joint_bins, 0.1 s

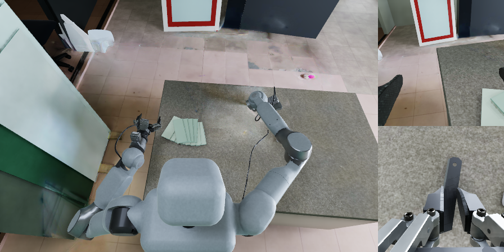R joints 26 47 -74 57 148 11 79, 643 -543 50, 13 -60 -79, -98 -21 0, 18. L joints 64 -47 -21 -131 -51 32 -29, 545 214 187, 96 -14 -25, -14 -99 -1, 100. Camera -100 9 1149, 52 -1 -86, 2 -100 2

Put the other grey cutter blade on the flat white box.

132 111 126 148 126 128 130 0 128 128 128 128 128 128 128 255
